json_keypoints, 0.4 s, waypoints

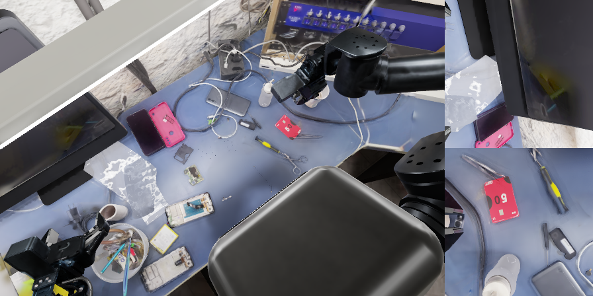R 322 -377 127, 0 0 -100, 100 -7 0, 16. L 360 318 222, 79 -24 -57, -28 -96 2, 107. Camera 162 33 853, 22 -15 -96, -58 -82 0
{"right": {"points": [322.3, -376.9, 247.1, 304.1, -375.9, 127.2, 339.9, -378.4, 127.1]}, "left": {"points": [266.1, 347.1, 290.0, 342.5, 257.0, 223.2, 378.1, 378.4, 220.2]}}

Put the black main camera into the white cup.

{"right": {"points": [316.1, -454.6, 244.8, 306.0, -454.1, 124.8, 326.0, -455.5, 124.8]}}
